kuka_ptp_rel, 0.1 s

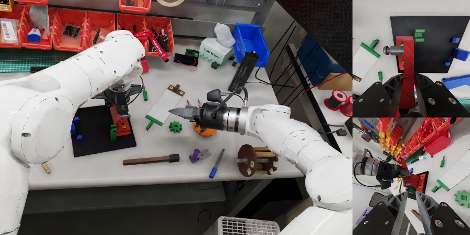R joints 36 -47 -74 -76 139 25 60, 528 -134 151, 28 90 -34, 44 -44 -78, 18. L joints 142 99 -112 -58 -39 -34 -49, 590 49 94, 26 8 -96, -31 95 0, 12. Camera -15 -8 858, 60 -15 -79, 0 -98 18

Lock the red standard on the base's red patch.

L: PTP_REL {A1 0.07, A2 -0.69, A3 -1.22, A4 -0.40, A5 0.96, A6 0.58, A7 -0.52}
L: GRIP(0.0)
